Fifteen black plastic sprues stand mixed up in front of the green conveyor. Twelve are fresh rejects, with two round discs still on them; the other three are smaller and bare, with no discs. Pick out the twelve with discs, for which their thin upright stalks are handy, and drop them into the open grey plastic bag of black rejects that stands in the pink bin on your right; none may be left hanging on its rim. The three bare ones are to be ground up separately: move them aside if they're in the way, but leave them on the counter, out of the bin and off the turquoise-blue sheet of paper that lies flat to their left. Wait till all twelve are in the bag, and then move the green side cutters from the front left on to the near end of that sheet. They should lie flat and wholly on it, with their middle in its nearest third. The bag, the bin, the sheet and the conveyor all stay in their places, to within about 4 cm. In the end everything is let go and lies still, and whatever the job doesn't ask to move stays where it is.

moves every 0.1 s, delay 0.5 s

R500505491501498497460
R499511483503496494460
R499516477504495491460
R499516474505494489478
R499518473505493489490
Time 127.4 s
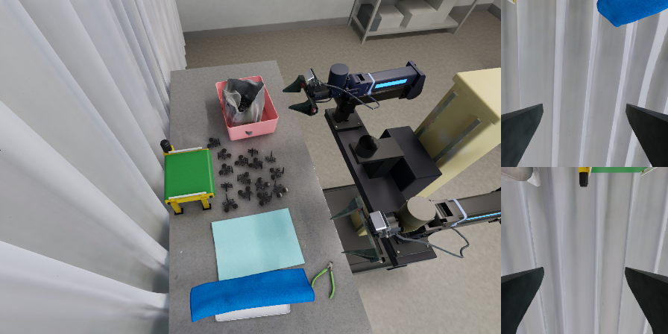C557 R533661426402509482518500402086 L556662300402511483518509402086

R499520474505494489500
R500522475505494489500
R499522476504493489500
R499524478504493489500
R500525477504492488500
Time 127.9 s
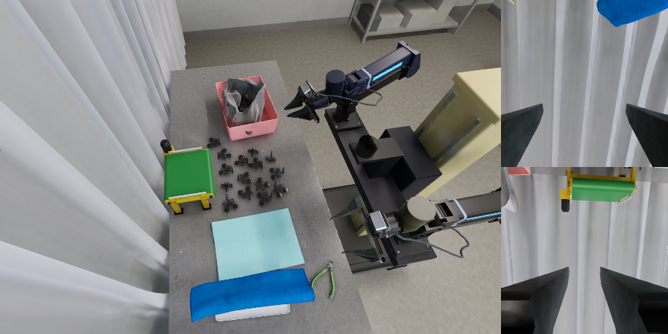C557 R533671414409529471531503405031 L556662300402511483518509402086

R502527478504491488500
R502528479504491488500
R502530481504491488500
R502531482504491488500
R502532485504491488500
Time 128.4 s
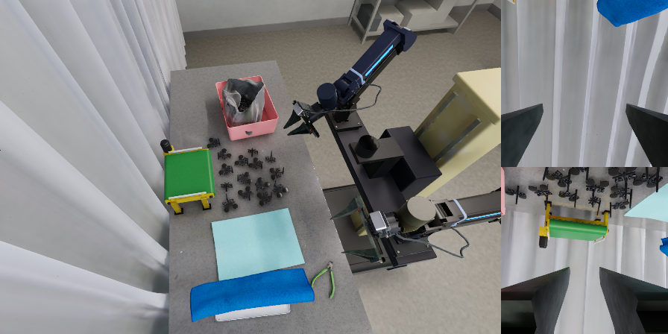C557 R534685404421552466543506410031 L556662300402511483518509402086

R502532487505491489500
R501519491503494493500
R501517494501496497500
R500519495
R501520496500498499500
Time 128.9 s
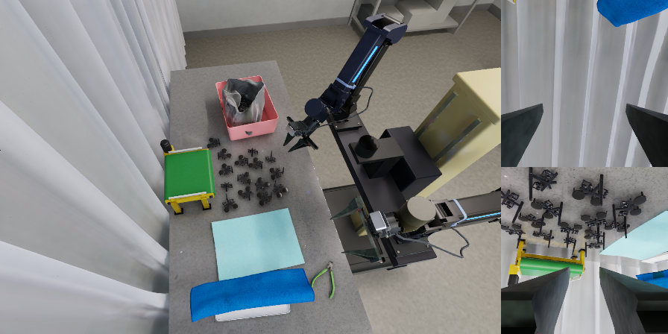C557 R536701396440571462555502417031 L556662300402511483518509402086

R500513496
R500510497
R501510498
R502510498
R501509499
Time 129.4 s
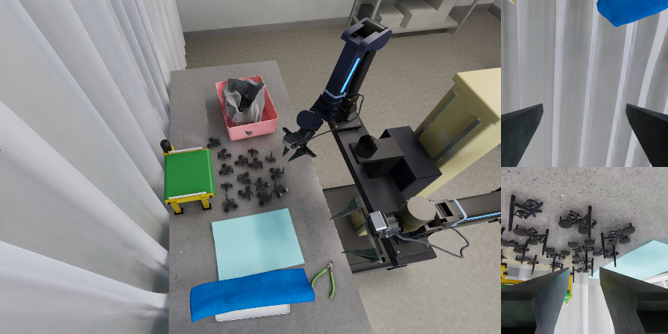C557 R537712393448576461560500420031 L556662300402511483518509402086

R501508500
R501508500
R501508500
R502505500
R501502500
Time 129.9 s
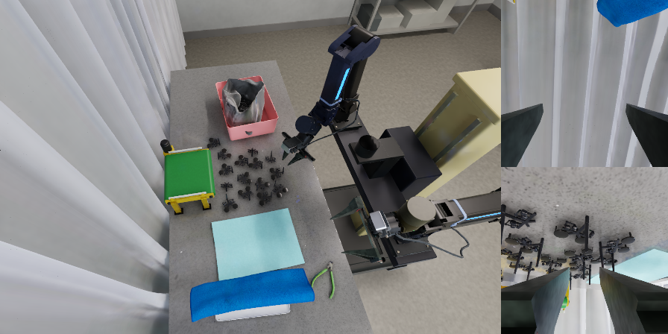C557 R536716392449576460561500421031 L556662300402511483518509402086

R501502501
R502502501
R502502501
R502502502
R502502501
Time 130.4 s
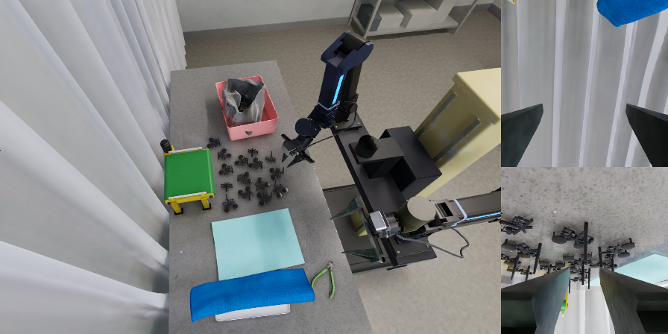C557 R536718392448575460562500421031 L556662300402511483518509402086

hold
hold
hold
hold
R497510498
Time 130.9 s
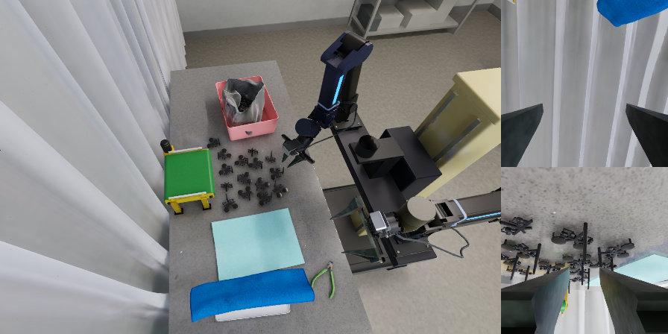C557 R537719392449576460562500421031 L556662300402511483518509402086

R493520495
R490521493
R489518492
R493509495499500501469
R496502498500500500469
R498499500500500500483
hold
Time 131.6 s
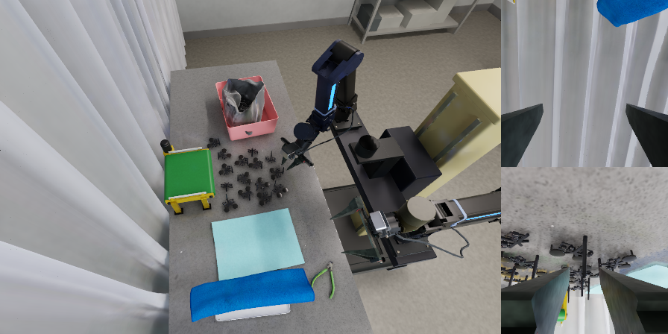C557 R536725391450577460562500421031 L556662300402511483518509402086

hold
hold
R499488501
R499476502
R497462508500501500496
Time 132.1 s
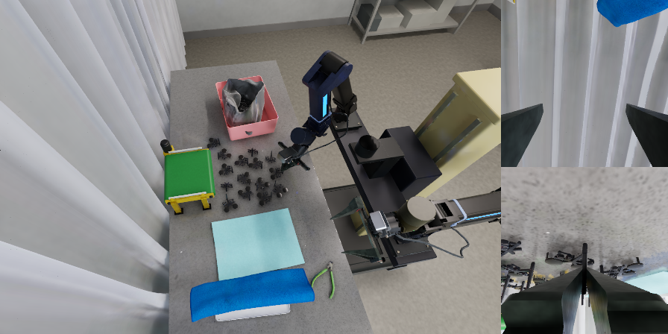C557 R534728390449576460561500421004 L556662300402511483518509402086

R498456515501502498496
R495453523502504497496
R494453528502505497496
R490455534502507497496
R488457537502509497496
R486463538502509497496
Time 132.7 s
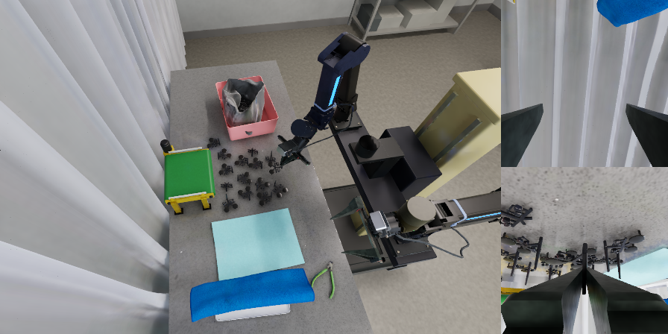C557 R531713392446574460559500419004 L556662300402511483518509402086

R486466537501509497496
R487473533500509498496
R487477529500509499496
R486481528500510499496
R485480528500510500496
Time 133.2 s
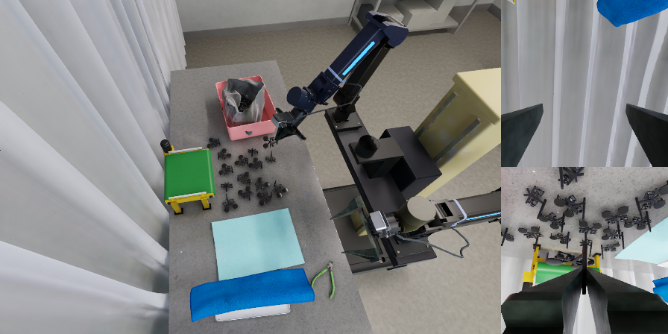C557 R524690408441575470546500411004 L556662300402511483518509402086

R484483529500510500496
R484485530500510500496
R483487531499510500496
R483487532499510500496
R482489532500510500496
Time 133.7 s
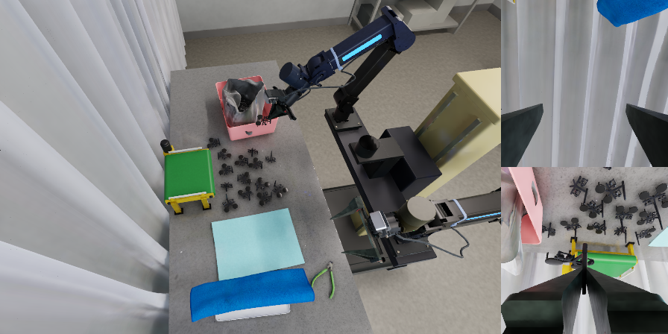C557 R517680424438576481530500404004 L556662300402511483518509402086

R482491532500510500496
R482493533500510501496
R482494534500511501496
R480496534500511501496
R479497535500511501496
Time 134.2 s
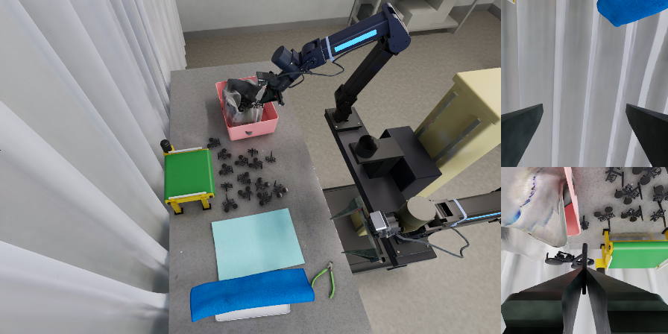C557 R510675439436577492512500401004 L556662300402511483518509402086

R480499535500511501496
R480500535500512502496
R480502535501512502496
R480503535501512502496
R486501523500508501496
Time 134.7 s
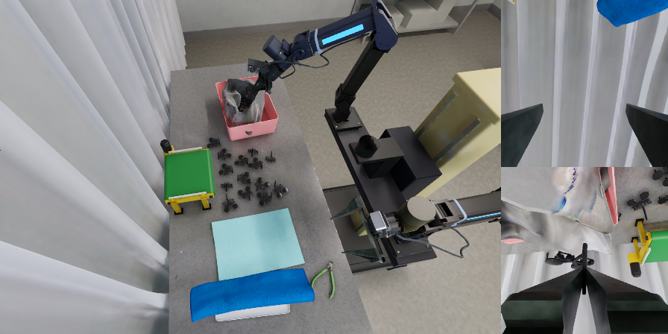C557 R502674455437577503495499400004 L556662300402511483518509402086

R487501520500505501496
R487502519500504501496
R488504520500504501496
R490501513
R491501511
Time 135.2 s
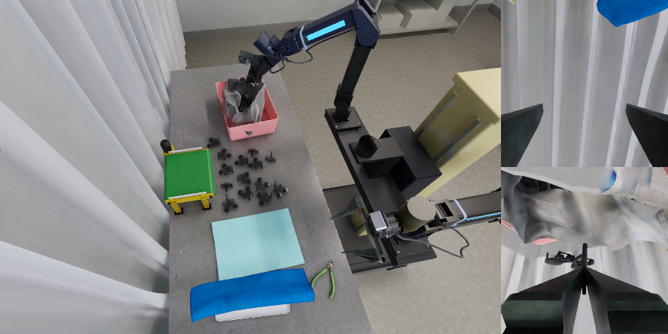C557 R495677470438577514478500403004 L556662300402511483518509402086

R491501511
R491502510
R492500508
R492500507
R492500507
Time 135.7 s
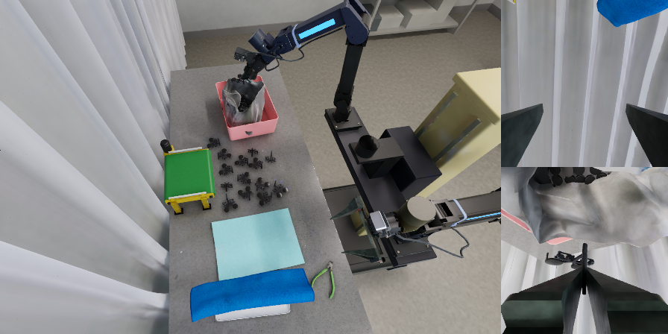C557 R491679477439577517473500404004 L556662300402511483518509402086

R493500507
R493500506
R494499504
R495499502
R496498501
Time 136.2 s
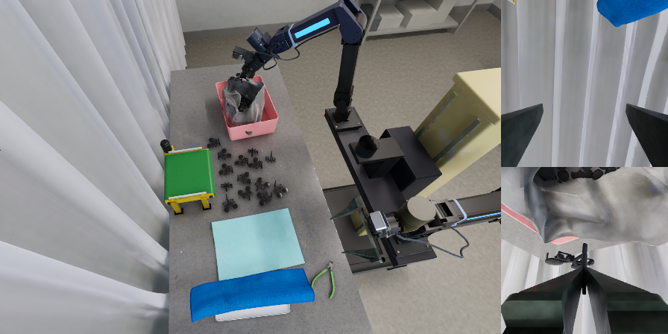C557 R489680481439577518472500404004 L556662300402511483518509402086

R496498501
R496498500
R496498501
R497499500
hold
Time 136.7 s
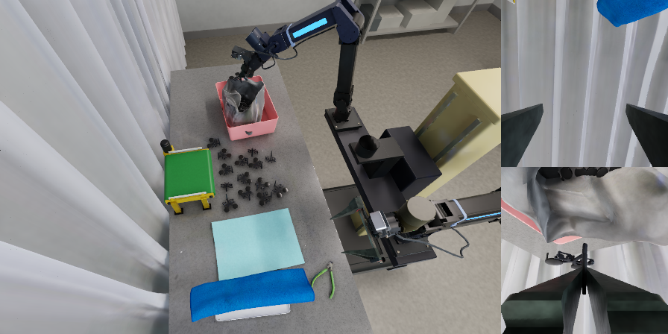C557 R489681482439577518472500404004 L556662300402511483518509402086

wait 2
R500498500500500500527
R500497500500500500527
R504497490500499500519
R508498481500498500500
R512497471500494500500
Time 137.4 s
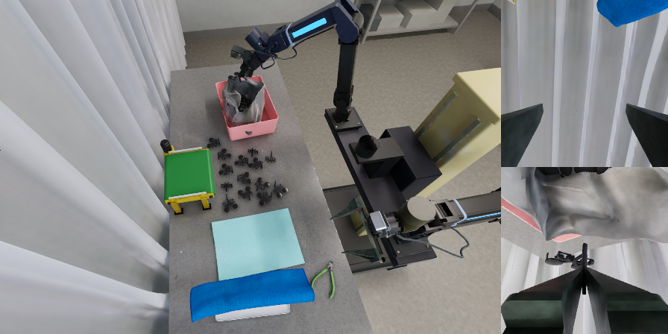C557 R488680482438577517473500404004 L556662300402511483518509402086

R515497467500492500500
R516498465500491500500
R515499463500490500500
R515501464500490500500
R516501464500490500500
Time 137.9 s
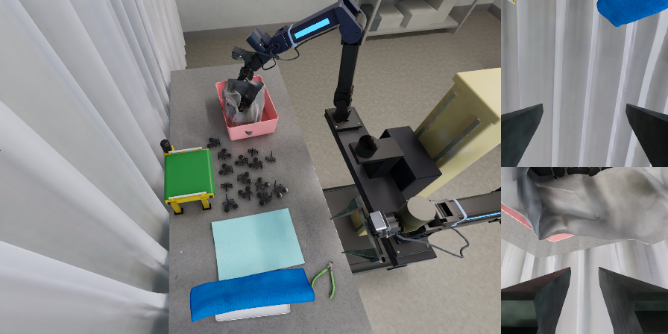C557 R490679476437576515477500403029 L556662300402511483518509402086

R516502465500490500500
R516502465500490500500
R516503465500490500500
R516504464500490500500
R516505465500491500500
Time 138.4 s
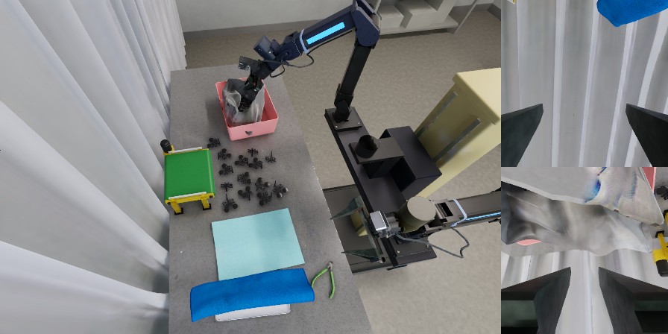C557 R497679459436577504492499400029 L556662300402511483518509402086

R516505466500491500500
R517506467500491500500
R517507467501491500500
R516509467501491500500
R516509468500492501500
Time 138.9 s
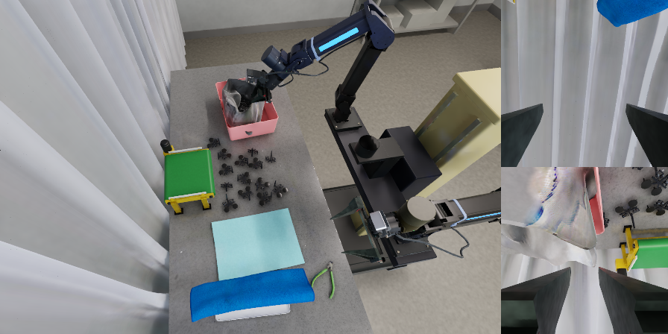C557 R504681442436577493510499400029 L556662300402511483518509402086

R516510469500492501500
R515510470500492501500
R514511470500492501500
R514511470500492501500
R514513470500492500500
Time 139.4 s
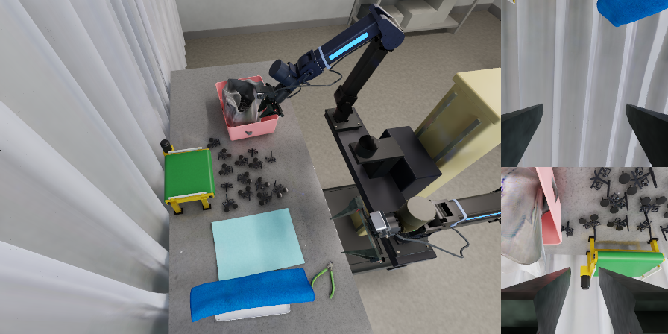C557 R511685425439577483527500404029 L556662300402511483518509402086

R514515470500492500500
R514517471500493500500
R513517471500493501500
R512518472500493501500
R511518472500492501500
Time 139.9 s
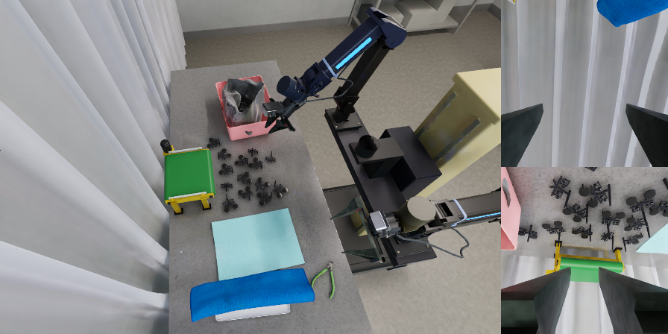C557 R518690409442576472543499410029 L556662300402511483518509402086

R510519473500492501500
R509521474500492501500
R507523475500494501500
R506523477500495501500
R503514486
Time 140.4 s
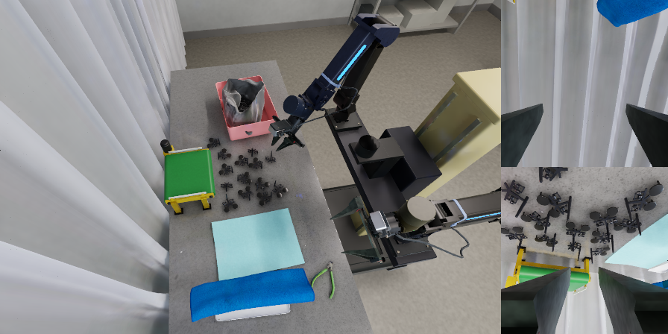C557 R525699394448577463557499418029 L556662300402511483518509402086

R499511490
R497513491
R499514491500501500500
R499511493
R499507496
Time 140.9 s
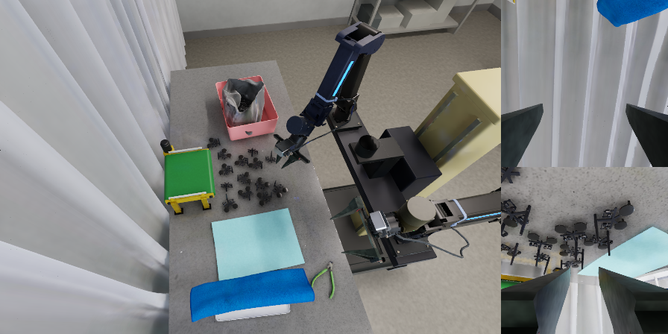C557 R529710383453577457567499426029 L556662300402511483518509402086

R499507499
R498506499
R498507499
R498507499
R498507500
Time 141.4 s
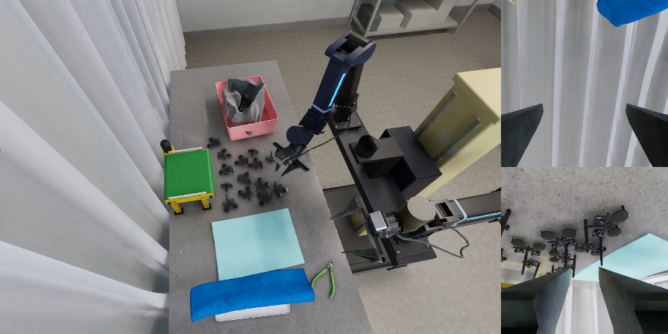C557 R529715378453577456567499426029 L556662300402511483518509402086

R498506500
R499503501
R500501502
R501501503
R500501503
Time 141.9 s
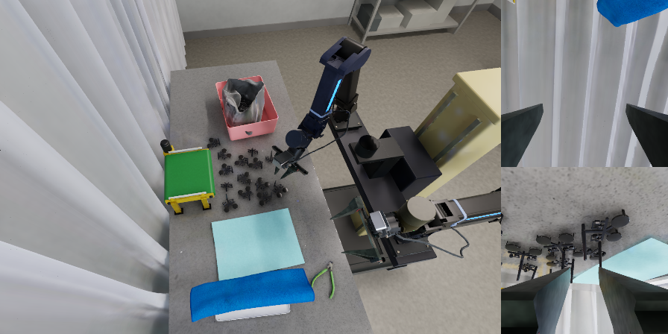C557 R528718377453577456567499426029 L556662300402511483518509402086

R501501503
R501501503
R501501503
R501501502
hold
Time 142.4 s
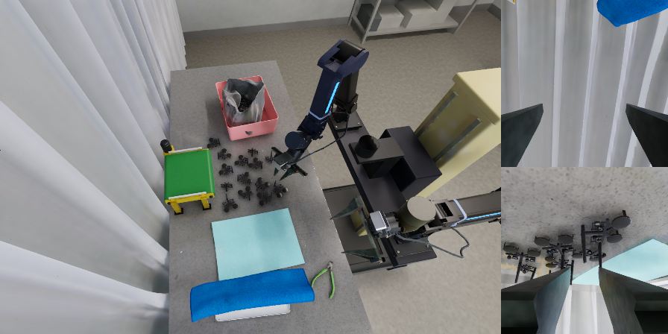C557 R528719376453576456567499426029 L556662300402511483518509402086

hold
hold
hold
R497509497500499501500
R494519494
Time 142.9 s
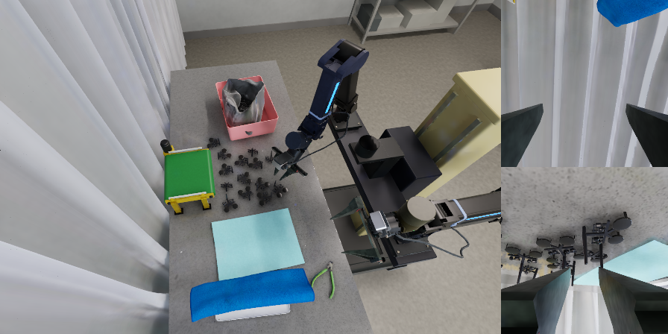C557 R528719377452577457566499425029 L556662300402511483518509402086

R491522492
R490519491
R493510494499499501470
R497503497500499501470
R498499498500499501484
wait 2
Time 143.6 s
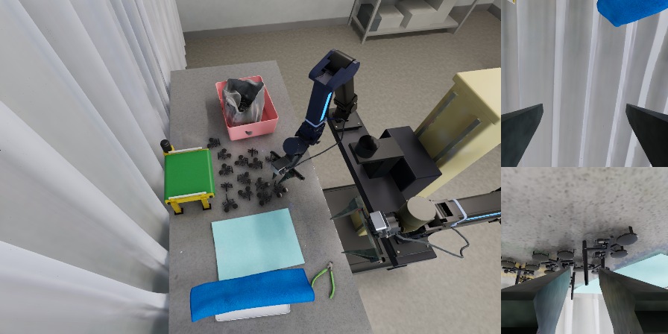C557 R526727375452577458566500425029 L556662300402511483518509402086

hold
R500488501
R500477502
R498461509500501500496
R499453517500503499496
R498450527501504498496
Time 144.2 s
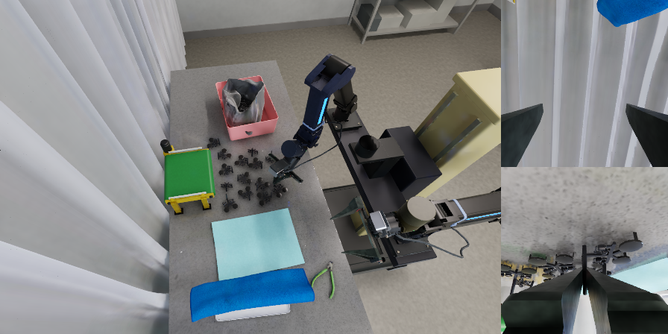C557 R525728374452577457566500425004 L556662300402511483518509402086

R498452533501505497496
R498457541502507497496
R497459544502509497496
R495465545501510498496
R494470545500510498496
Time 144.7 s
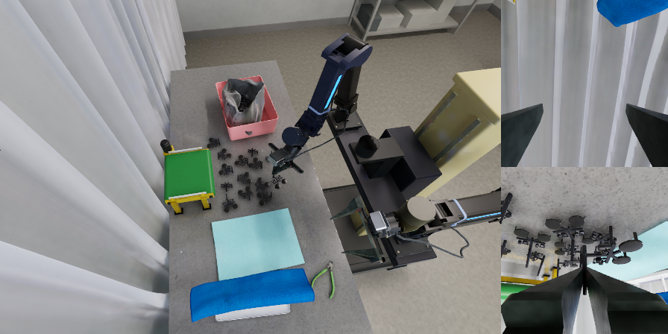C557 R522708379448575458563501423004 L556662300402511483518509402086

R495477540500509498496
R495480534500509499496
R495483532500509499496
R494483533500510499496
R493484533499510500496
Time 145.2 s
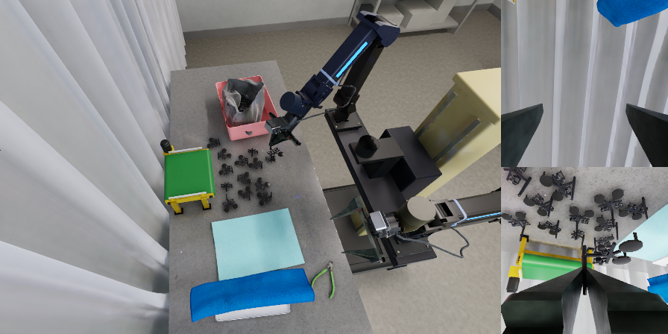C557 R519689400443576468550501413004 L556662300402511483518509402086

R493486534499510500496
R493488534499510500496
R493488534499510500496
R493489534499509501496
R492489535500509501496
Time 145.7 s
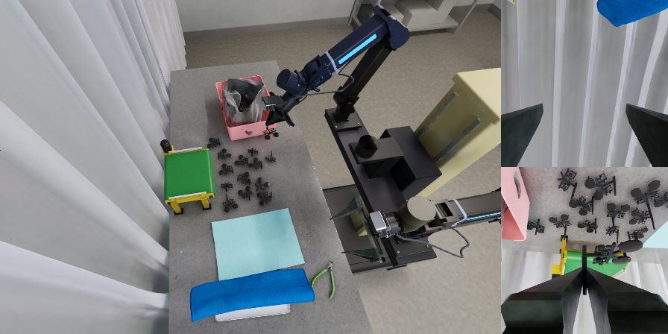C557 R515682417439577479534501406004 L556662300402511483518509402086

R492491535500509501496
R492493535499510500496
R492495534499510500496
R492496535499510501496
R492497535499509501496
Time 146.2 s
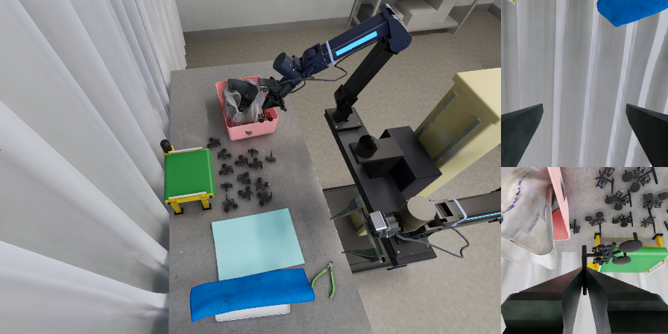C557 R512678435437577490516501401004 L556662300402511483518509402086

R490496536500509501496
R489497535500510501496
R490498536500510502496
R490500537500511502496
R490500537500511502496
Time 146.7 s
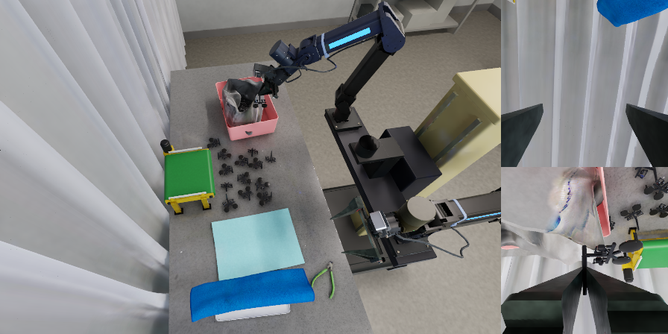C557 R509677453437577502498500400004 L556662300402511483518509402086

R493498524500507501496
R494498520500504501496
R494500520500503501496
R494501520500503501496
R494499514
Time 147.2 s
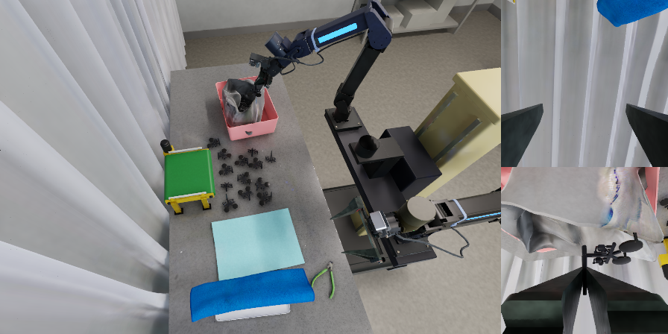C557 R505678470438577512481501402004 L556662300402511483518509402086

R494498512
R495499510
R495498509
R496498507
R496498507
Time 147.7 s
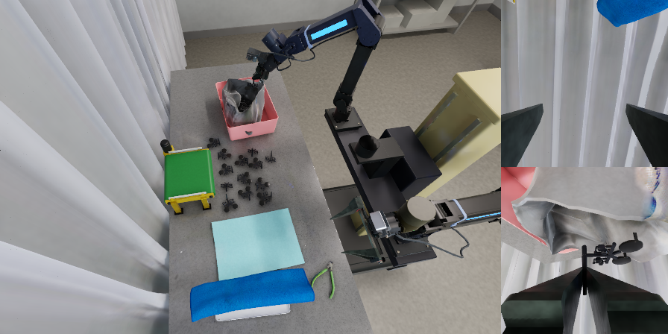C557 R503680479439577517475501403004 L556662300402511483518509402086

R496499507
R495498507
R496498505
R497497502
R498497500
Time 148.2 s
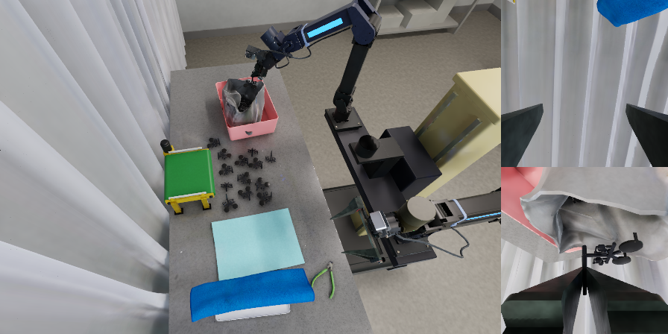C557 R502680483439577517475501403004 L556662300402511483518509402086

R497497500
R498497500
R498497500
R498497500
R499498500
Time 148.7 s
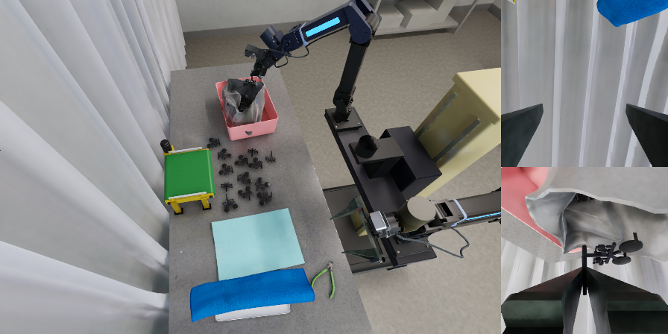C557 R502681485439577517475501403004 L556662300402511483518509402086

hold
hold
hold
R500498500500500500527
R500497500500500500527
R502497490500499500519
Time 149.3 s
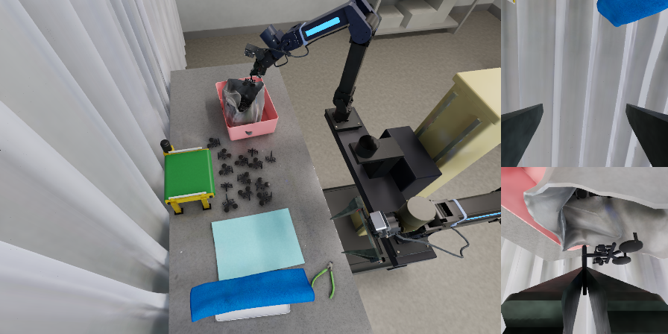C557 R501680485438577516475500403004 L556662300402511483518509402086

R504497480500498500500
R507498469500495499500
R509499465500494499500
R510500463499492499500
R509501464499492499500
R509502463500492499500
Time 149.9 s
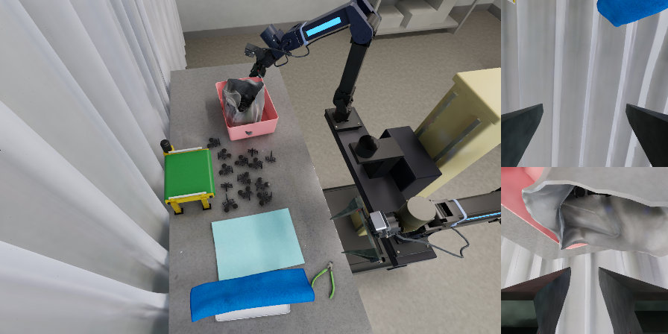C557 R501679481437576515478501402029 L556662300402511483518509402086

R510503461500491499500
R510503463500492499500
R510504464500492499500
R510505464500492499500
R511505464500492499500
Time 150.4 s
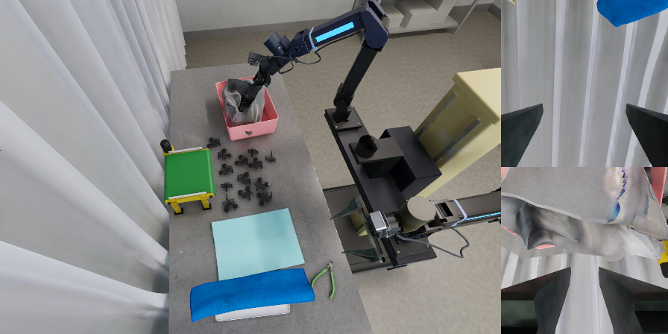C557 R505678464435576506492500400029 L556662300402511483518509402086

R510505465500493499500
R509505465500493500500
R509507466500493500500
R509507466500493500500
R509507466501492500500
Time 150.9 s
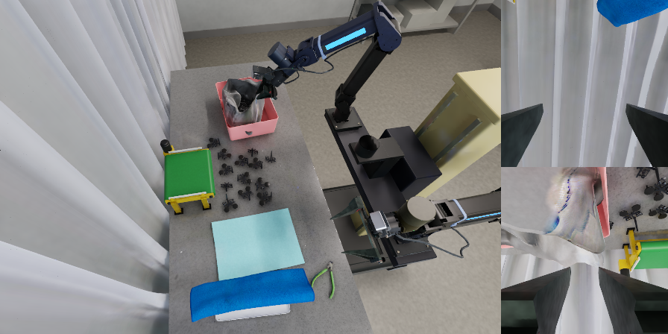C557 R509679446436576495508500400029 L556662300402511483519509402086

R509507466501492500500
R508508466500493501500
R508509467500493501500
R508510467500493501500
R508511467500493500500
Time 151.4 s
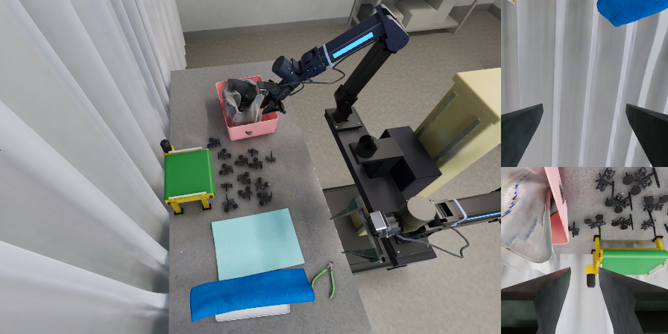C557 R513682428438577485524500403029 L556662300402511483519509402086

R508512467500493500500
R507513468501493500500
R507514468501493500500
R506514469500493501500
R506515469500493501500
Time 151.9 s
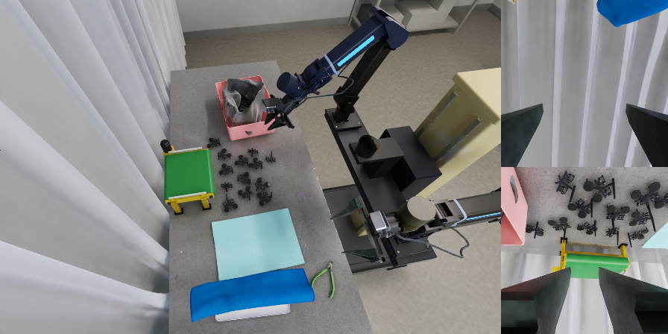C557 R517687410441576474539499408029 L556662300402511483519509402086

R506516469500493501500
R506517469500493501500
R505517469500493501500
R503518469500493501500
R502518469500492501500
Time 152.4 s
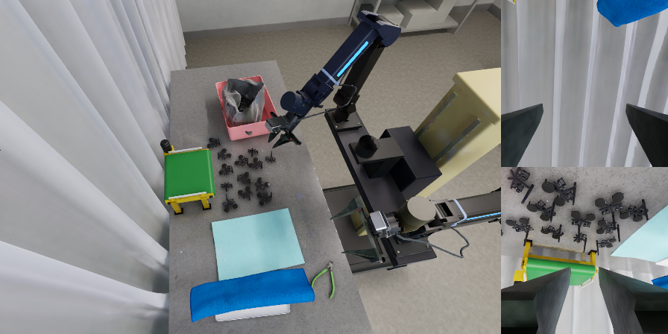C557 R521693394446577466553499415029 L556662300402511483519509402086

R501520471500492501500
R501521472500492501500
R500514482500495501500
R500513485500497501500
R499515487
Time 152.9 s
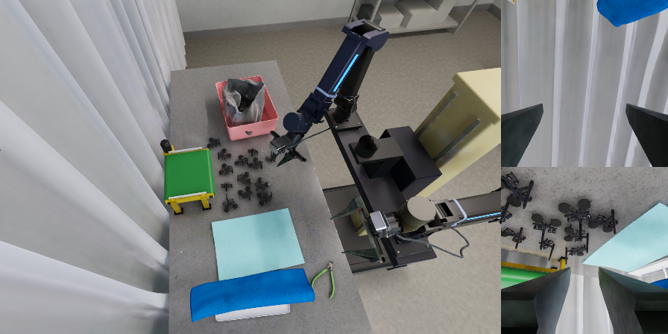C557 R524703379452577458565499424029 L556662300402511483519509402086

R500516487
R498511491500500501500
R497509494
R497510497
R498510497
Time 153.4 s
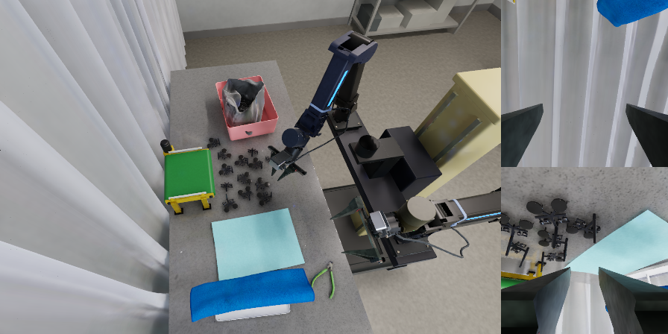C557 R525711369455577454571499430029 L556662300402511483519509402086

R497508498
R498508498
R498508498
R498509499
R498505500
